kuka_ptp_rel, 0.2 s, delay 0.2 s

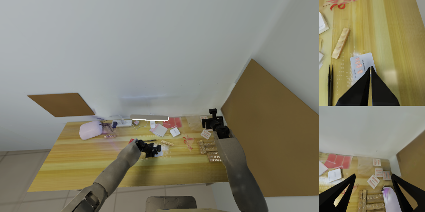R joints 5 -9 0 98 0 -39 0, 609 -288 276, 82 -8 -57, 2 -99 16, 89. L joints 11 28 -41 -69 -19 0 56, 447 113 46, -4 -56 -83, -100 7 0, 3. Torso joints -65. Base. Camera 161 61 978, 64 2 -77, -1 -100 -4

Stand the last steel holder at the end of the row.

L: PTP_REL {A1 -0.58, A2 0.57, A3 0.17, A4 -0.21, A5 0.18, A6 -0.92, A7 -0.34}
L: GRIP(0.0)
